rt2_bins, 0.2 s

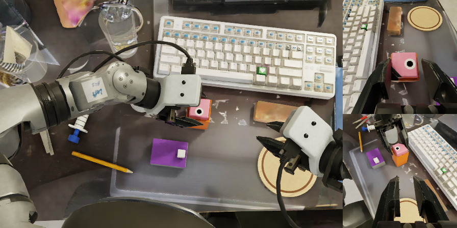R 226 -137 144, 35 69 -63, 89 -45 0, 21. L 267 -28 74, 1 -80 -60, -100 -2 0, 45. Camera 100 0 729, 23 3 -97, 14 -99 0

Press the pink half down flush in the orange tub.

0 128 128 128 128 128 128 190 128 128 131 127 127 127 107
